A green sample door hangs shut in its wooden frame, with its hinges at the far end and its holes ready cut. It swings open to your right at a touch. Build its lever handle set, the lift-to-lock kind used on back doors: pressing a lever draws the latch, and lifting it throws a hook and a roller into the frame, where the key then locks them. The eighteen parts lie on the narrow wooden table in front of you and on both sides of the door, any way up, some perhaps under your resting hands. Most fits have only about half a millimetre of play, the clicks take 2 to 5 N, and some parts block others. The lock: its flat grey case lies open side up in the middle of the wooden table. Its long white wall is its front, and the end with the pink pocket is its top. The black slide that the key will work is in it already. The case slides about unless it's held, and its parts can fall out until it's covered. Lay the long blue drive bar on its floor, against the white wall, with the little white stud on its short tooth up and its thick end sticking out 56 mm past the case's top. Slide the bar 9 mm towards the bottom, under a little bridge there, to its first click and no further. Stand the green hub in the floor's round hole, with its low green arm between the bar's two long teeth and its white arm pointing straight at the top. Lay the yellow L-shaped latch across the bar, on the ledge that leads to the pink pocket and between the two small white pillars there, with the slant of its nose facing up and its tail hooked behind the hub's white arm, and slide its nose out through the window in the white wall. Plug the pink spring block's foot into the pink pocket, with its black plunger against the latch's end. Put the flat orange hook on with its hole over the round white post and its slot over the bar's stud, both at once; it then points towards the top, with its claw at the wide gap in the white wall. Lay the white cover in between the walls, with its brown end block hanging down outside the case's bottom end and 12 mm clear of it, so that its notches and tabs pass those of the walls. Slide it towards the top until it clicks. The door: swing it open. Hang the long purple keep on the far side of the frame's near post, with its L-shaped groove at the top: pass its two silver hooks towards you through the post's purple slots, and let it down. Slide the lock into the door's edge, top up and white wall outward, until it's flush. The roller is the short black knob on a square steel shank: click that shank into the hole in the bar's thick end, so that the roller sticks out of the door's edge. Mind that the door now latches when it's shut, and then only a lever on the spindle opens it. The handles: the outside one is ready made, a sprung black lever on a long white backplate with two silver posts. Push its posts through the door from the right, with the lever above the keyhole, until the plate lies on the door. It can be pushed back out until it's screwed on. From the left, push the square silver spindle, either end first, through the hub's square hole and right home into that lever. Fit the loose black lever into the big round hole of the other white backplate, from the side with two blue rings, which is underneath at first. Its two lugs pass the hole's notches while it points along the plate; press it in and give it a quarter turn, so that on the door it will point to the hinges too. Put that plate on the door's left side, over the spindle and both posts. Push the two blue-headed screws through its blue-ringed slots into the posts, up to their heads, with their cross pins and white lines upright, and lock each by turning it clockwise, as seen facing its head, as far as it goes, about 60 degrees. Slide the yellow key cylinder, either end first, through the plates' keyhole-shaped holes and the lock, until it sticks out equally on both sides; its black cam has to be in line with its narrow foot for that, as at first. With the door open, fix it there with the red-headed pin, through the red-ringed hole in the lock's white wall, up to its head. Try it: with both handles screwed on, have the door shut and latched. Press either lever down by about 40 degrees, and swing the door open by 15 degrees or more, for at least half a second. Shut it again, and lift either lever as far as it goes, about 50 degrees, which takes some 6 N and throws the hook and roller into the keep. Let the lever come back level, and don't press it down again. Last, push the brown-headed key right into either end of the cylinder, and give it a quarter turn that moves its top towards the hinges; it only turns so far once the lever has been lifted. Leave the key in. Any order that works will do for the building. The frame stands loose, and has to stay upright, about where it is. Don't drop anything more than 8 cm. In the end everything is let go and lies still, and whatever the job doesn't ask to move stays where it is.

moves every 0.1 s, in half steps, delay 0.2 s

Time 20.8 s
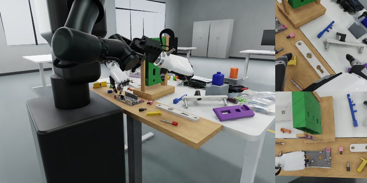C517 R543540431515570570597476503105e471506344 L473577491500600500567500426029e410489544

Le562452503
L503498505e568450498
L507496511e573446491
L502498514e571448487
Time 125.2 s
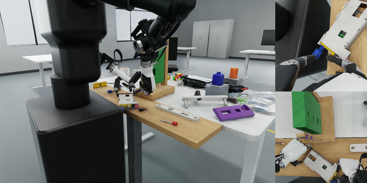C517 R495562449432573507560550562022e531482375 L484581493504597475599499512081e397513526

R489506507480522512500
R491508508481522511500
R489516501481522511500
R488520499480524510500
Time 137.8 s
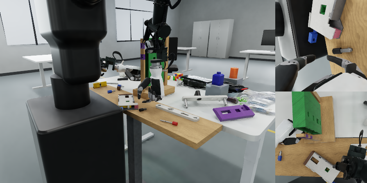C517 R506571443430566474559575529022e527457424 L506563509554560441584467544000e396515523

R537500496495472493500 L549474544482482491500e537504498
R534500496498476493500 L545476540485484490500e534502499
R537500496498472493500 L546484513491490493500
R546500493495466493500 L550490491492492497500
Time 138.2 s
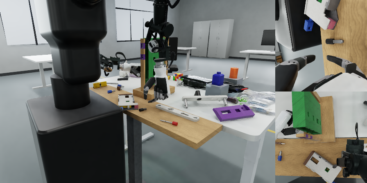C517 R513571443438568460556574539023e526456427 L515558517565549441576468557000e402517522

R551500497495464491500 L533492490497494498500
R551500497495462491500e502510497 L510496500
R548500497496462492500e507512491 L499504504
R553502491495466493500 L499504504
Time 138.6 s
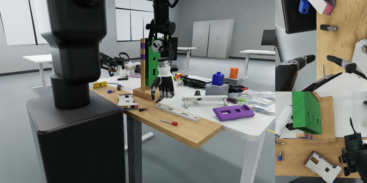C517 R522571442454569444548572550023e524456429 L523556516569544442572468561000e408518520

R551500490493466492500 L499504504
R551500494495464491500
R548500494496462492500e505508494
R549500496496462492500e509510489
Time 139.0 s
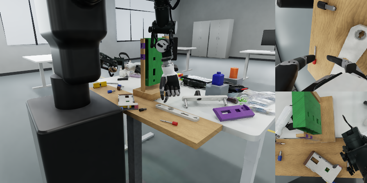C517 R532571441475569432536572560023e524458428 L523556516569545443572468562000e408518520

R549502490495466493500
R550502491495466493500
R549500496496464492500
R549500496496464492500
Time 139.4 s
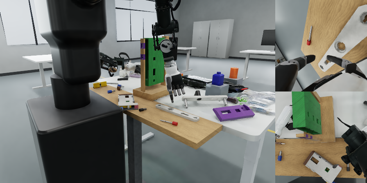C517 R542571440498568426522572566023e525459428 L523557517569545443572468562000e408518520

R549500496496464492500e509506489
R551500497496462492500e511506486 Le503494510
R550502488495466493500 Le503494510
R550502491496466492500
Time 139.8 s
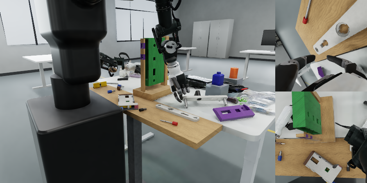C517 R552571440523565428507573568023e525460428 L522557517569545443572468562000e408518520

R549500496498464493500
R548502494498462493500
R551500494496464492500
R549500493496464492500e512508481
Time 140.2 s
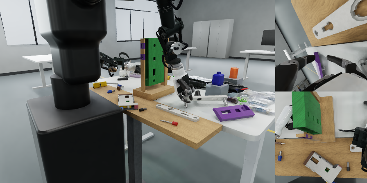C517 R562571439545561435492575566023e526460427 L522557517569545443572468562000e408517520

R549500496498464493500e515508478
R551502487498466493500
R553502488496464492500
R549502493496464492500
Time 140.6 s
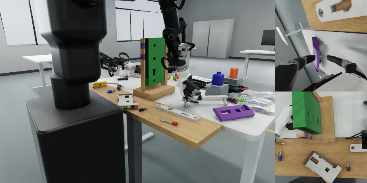C517 R572571438565557449478577559023e527462425 L523557517569545443572468562000e408517521

R551502494498464493500
R549502493498464493500
R531500494498482496500
R525502494500484497500
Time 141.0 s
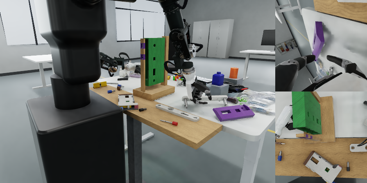C517 R582571437579552468467581549023e528464423 L523557517569545443572468562000e408517521

R531500496498478496500e508512483
R533502490498480496500
R519502492500490497500
R516500492500490497500
